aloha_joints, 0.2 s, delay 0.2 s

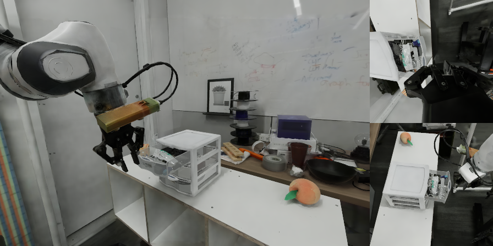R joints 4 -14 -3 -156 -5 156 -81, 450 9 161, 22 -1 -97, -97 7 -22, 34. Camera 213 -385 361, 76 61 -20, 62 -78 -4
[0.073, -0.241, -0.058, -2.728, -0.080, 2.721, -1.421, 0.39]

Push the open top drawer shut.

[0.059, -0.212, -0.043, -2.775, -0.121, 2.828, -1.381, 0.39]
